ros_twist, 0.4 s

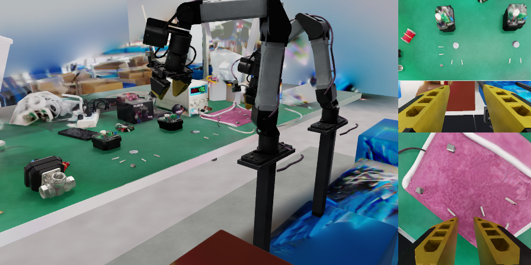R 347 -150 51, 16 25 -96, 66 -75 -9, 25. L 233 434 209, 36 -1 -93, 1 -100 2, 57. Camera -520 1098 407, 65 -69 -30, -73 -68 0

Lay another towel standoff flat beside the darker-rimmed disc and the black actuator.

right_twist: {linear: {x: 0.028, y: -0.071, z: -0.026}, angular: {x: -0.08, y: -0.12, z: 0.23}}
right_gripper: {position: 0.025}
left_twist: {linear: {x: 0.000, y: 0.000, z: 0.000}, angular: {x: 0.00, y: 0.00, z: 0.00}}
left_gripper: {position: 0.057}
